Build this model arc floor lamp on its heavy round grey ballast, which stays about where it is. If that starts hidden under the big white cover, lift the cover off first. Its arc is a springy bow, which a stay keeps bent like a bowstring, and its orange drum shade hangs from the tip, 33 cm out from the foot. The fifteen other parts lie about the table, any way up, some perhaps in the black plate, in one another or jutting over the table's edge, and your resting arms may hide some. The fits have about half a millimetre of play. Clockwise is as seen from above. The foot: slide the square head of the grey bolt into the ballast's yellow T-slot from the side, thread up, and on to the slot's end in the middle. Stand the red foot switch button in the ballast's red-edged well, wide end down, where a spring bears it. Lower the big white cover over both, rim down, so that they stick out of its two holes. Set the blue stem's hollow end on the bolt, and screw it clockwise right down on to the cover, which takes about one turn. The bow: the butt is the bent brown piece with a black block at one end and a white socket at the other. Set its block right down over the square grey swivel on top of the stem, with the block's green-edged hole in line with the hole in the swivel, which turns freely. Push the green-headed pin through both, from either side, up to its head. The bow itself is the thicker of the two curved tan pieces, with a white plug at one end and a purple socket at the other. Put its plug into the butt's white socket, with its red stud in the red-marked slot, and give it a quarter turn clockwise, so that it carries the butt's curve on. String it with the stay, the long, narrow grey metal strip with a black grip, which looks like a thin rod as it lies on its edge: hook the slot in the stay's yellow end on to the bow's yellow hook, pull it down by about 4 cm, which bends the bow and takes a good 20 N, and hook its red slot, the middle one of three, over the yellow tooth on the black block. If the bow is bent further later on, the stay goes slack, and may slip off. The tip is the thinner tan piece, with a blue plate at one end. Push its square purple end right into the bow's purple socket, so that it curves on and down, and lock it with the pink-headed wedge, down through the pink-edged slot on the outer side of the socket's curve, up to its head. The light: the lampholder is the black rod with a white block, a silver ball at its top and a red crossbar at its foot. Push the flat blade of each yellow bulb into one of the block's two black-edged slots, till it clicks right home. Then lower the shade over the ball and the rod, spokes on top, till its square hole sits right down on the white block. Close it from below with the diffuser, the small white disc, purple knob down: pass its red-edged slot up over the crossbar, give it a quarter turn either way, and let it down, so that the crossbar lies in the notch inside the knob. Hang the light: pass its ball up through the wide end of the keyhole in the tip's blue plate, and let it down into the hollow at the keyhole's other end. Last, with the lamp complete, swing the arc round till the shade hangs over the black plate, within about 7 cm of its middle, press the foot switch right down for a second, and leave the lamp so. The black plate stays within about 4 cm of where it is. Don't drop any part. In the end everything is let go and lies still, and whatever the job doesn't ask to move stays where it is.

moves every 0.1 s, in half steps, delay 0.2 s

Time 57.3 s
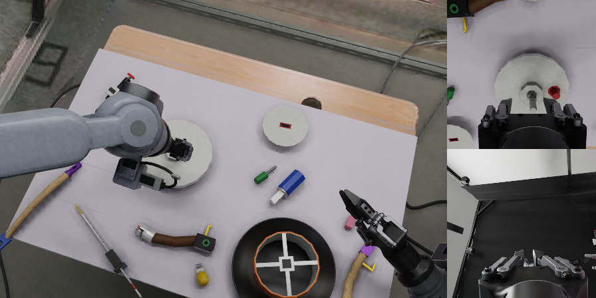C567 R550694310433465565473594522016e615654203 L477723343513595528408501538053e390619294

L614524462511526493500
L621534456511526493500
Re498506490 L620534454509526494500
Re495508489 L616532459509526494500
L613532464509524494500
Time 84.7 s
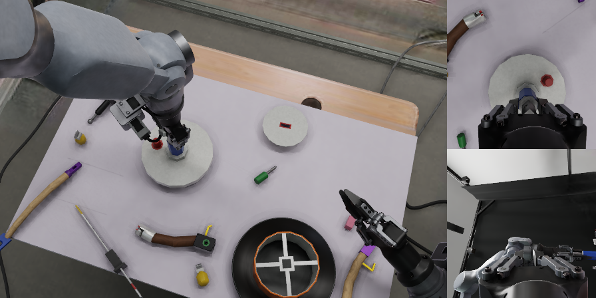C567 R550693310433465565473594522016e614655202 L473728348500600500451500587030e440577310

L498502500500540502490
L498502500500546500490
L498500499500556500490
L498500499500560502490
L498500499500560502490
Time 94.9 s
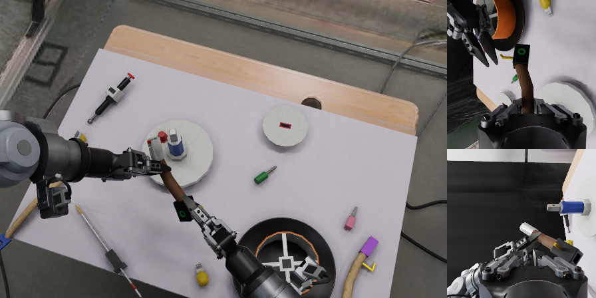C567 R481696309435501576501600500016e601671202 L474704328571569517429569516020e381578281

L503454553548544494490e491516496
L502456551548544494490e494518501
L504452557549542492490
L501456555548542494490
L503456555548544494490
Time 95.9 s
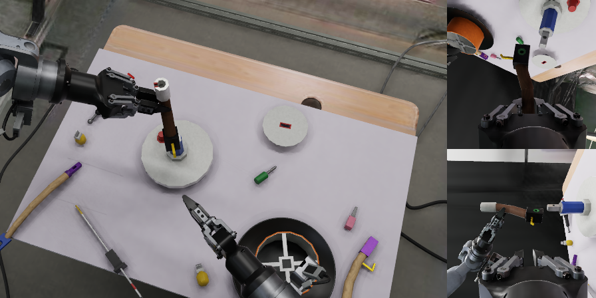C567 R481696309435501576501600500016e601671202 L477683350588548502486522597020e387582289

L502514518514512499490
L500510510506506499490e502520508
L501502506e494512499
L501496506
L503498503
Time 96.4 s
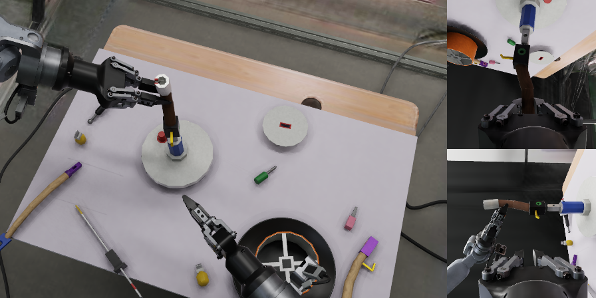C567 R481696309435501576501600500016e601671202 L477685353588548498495513599020e390585293

L501498504
L501496504
L501496504
L501498504
L501496504
L501496504
L502496501
L503496503
L501496504
L501500504500496502490
L499504504500494502490
L500506500500496502490
L498508500500494502490
L500506500e487508491
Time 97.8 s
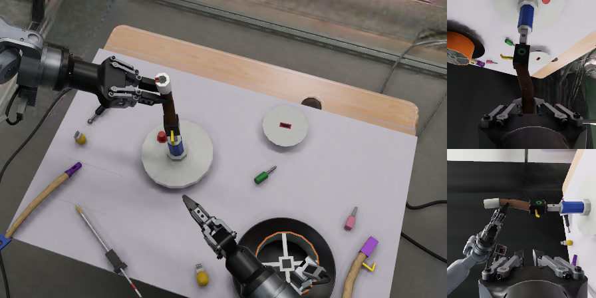C567 R481696309435501576501600500016e601671202 L476687353587549501492513599020e389586292

L500504500e488512493
L500500502
L499500502
L499502504
L499502506
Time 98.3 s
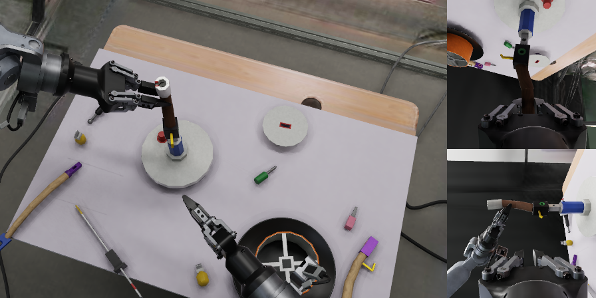C567 R481696309435501576501600500016e601671202 L476688353587549502490513599020e387587291

L501504506
L505504505
L502504501e493510496
L501502498e488510493
L500504500
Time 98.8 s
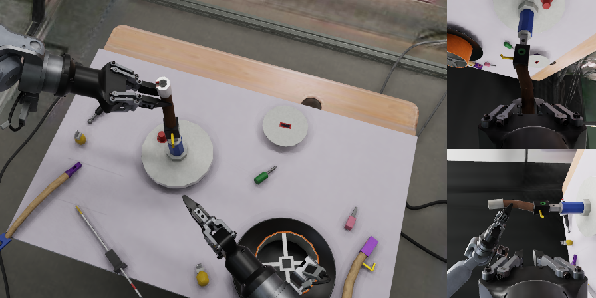C567 R481696309435501576501600500016e601671202 L477689353587549502491512599020e388588291

L499506502
L499506502
hold
hold
hold
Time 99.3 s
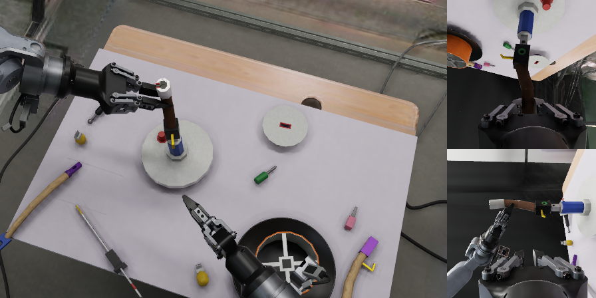C567 R481696309435501576501600500016e601671202 L476690353587549502490512599020e387589291

hold
L499512502
L499522502
L498528500
L500530500
L500522500
L498514500e493520498
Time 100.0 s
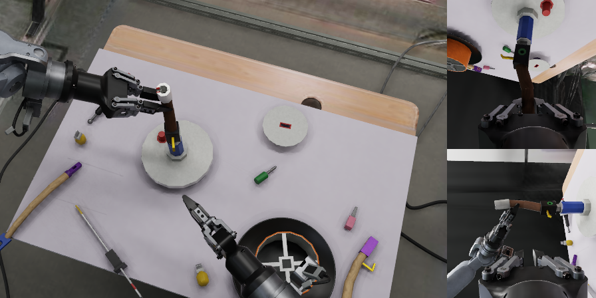C567 R481696309435501576501600500016e601671202 L476695353587549502490512599020e388591292

L498506500e491516496
hold
hold
hold
hold
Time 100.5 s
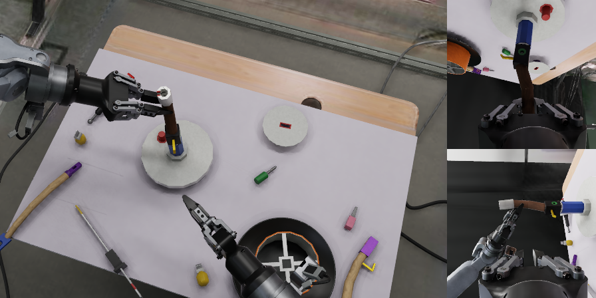C567 R481696309435501576501600500016e601671202 L476696353587549502490512599020e386593291

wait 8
L498502500498490500490
L494500501498478500490
L493500498500472500490
L493500498500472500490
L493500498500472500490
L493500498500472500490e460508454
L495500497498484500490e474510469
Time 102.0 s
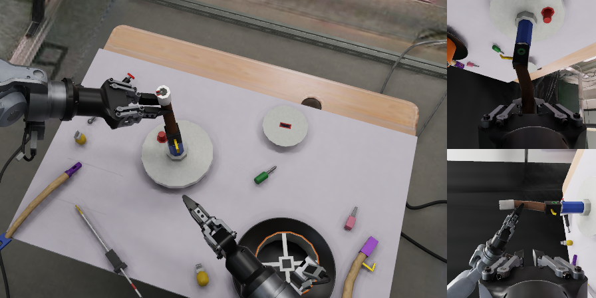C567 R481696309435501576501600500016e601671202 L475696354584549522468512594020e380593285

L497500497
hold
hold
hold
L500500498500500500519
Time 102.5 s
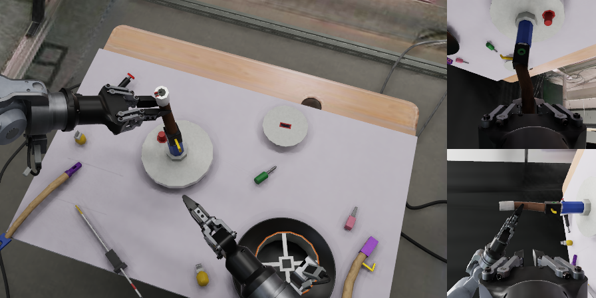C567 R481696309435501576501600500016e601671202 L474696354582549528461513591020e376594280

L500500500500500500519
L500500500500500498516
L502496501500500498505
L493488498
L482478494
L464468486
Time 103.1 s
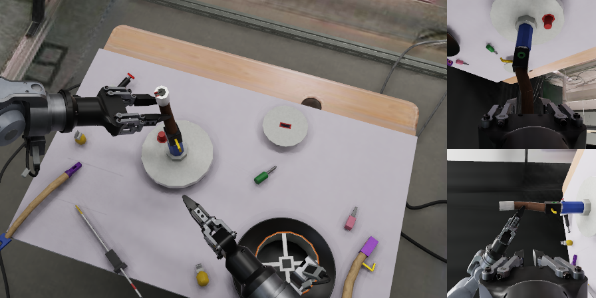C567 R481696309435501576501600500016e601671202 L473697353582550528461513591037e374595277

L452460481
L468470477488490486513
L491482471473482476513
L506498457459476469509
L512504456454472466500
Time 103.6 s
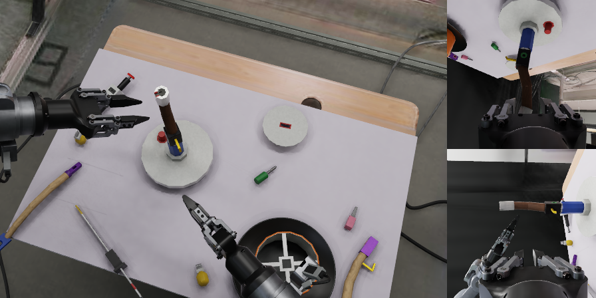C567 R481696309435501576501600500016e601671202 L464691348584546528457525587048e366598265

L519512450451472467500
L522510455449470467500
L529510460447470470500
L535512465446470474500
L542510471445470477500
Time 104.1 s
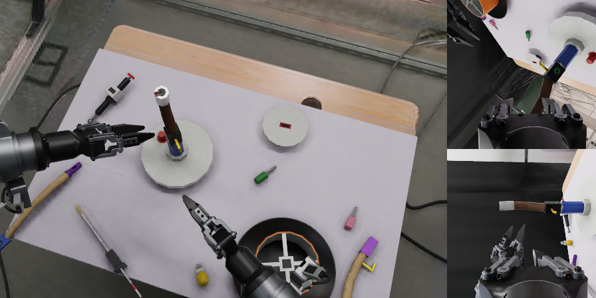C567 R481696309435501576501600500016e601671202 L468694338587535535451572549050e364601261

L550508475445472477500
L553510483444472481500
L555512489444470483500e513500528
L557506496447468484500e515500529
L556508501446466489500
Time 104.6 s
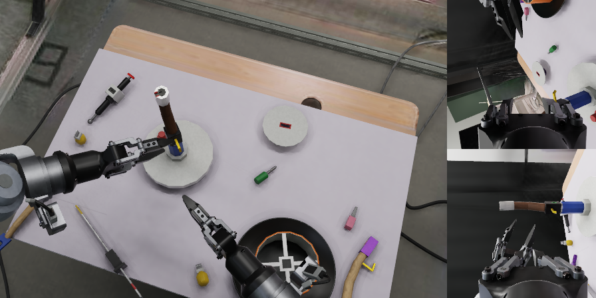C567 R481696309435501576501600500016e601671202 L478698334582540542460591491050e367600266

L551508508449466492500
L550508510449464494500
L545514514450462498500
L545512514452464497500
L538514513454462499500e537502549
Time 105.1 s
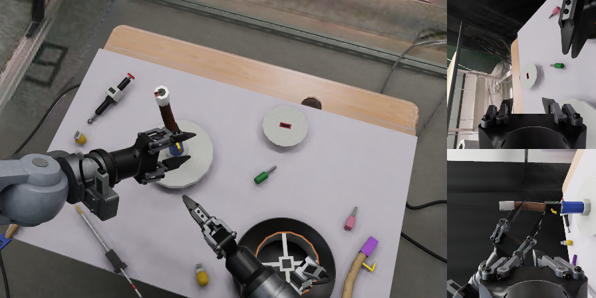C567 R481696309435501576501600500016e601671202 L488702337569557545480574436050e373599277

L534518514455462503500e539506548
L537520509457462502500
L536522512462460503500
L535528508462460505500
L536532505462460505500
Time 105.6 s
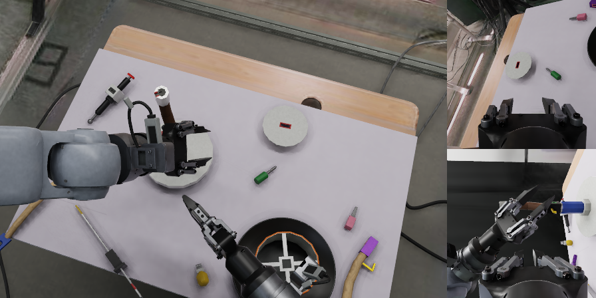C567 R481696309435501576501600500016e601671202 L497710340549578538513537408050e387600292

L542536502467462506500
L544540495467462508500
L554548487469462510500e601514558
L562554485472462511500e613514557
L561556479476468512500
